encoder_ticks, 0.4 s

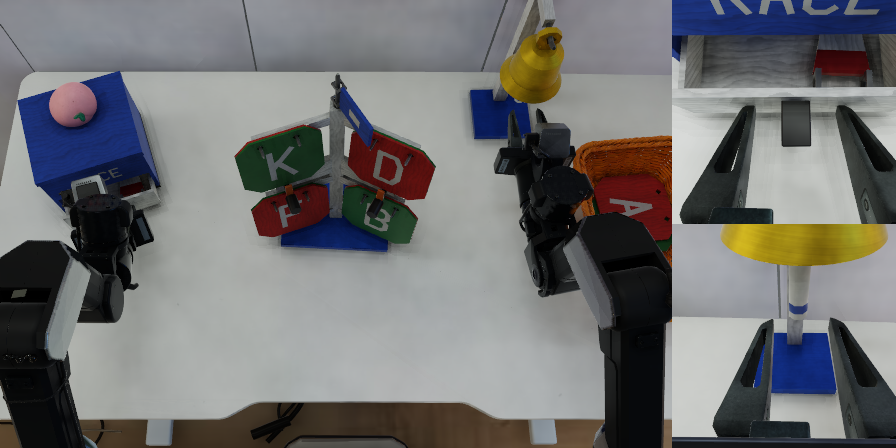R joints 9 142 -54 -82 -7 1, 557 -267 137, 100 2 -7, 2 -100 0, 36. L joints -1 129 -40 -46 14 -13, 447 367 39, 72 24 -65, 32 -95 0, 53. Camera 39 25 1035, 36 0 -93, -1 -100 0
2153,3660,1436,1114,1963,2060,36,2041,3511,1587,1527,2208,1897,53

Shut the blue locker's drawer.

2153,3660,1436,1114,1963,2060,36,2059,3541,1501,1573,2194,1908,53
